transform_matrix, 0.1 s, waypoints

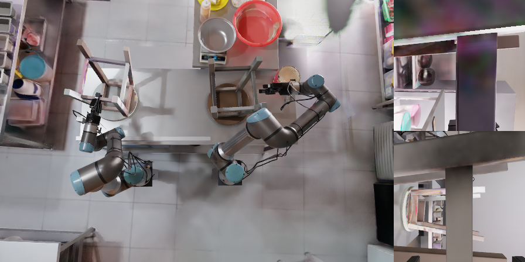R 485 -442 1157, 0 100 -2, 1 2 100, 88. L 443 483 1162, 98 -18 -3, 3 0 100, 31. Camera 3 -3 2736, 15 -4 -99, -1 -100 4
right matrix: -1.000 0.006 -0.004 0.485 -0.004 0.016 1.000 -0.442 0.006 1.000 -0.016 1.157; gripper: 0.088
left matrix: 0.176 0.033 0.984 0.443 0.984 -0.004 -0.176 0.483 -0.002 0.999 -0.033 1.162; gripper: 0.031

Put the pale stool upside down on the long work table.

right matrix: -1.000 -0.001 -0.006 0.485 -0.006 0.024 1.000 -0.442 0.000 1.000 -0.024 1.157
left matrix: 0.176 0.026 0.984 0.442 0.984 -0.004 -0.176 0.485 0.000 1.000 -0.026 1.160; gripper: 0.000
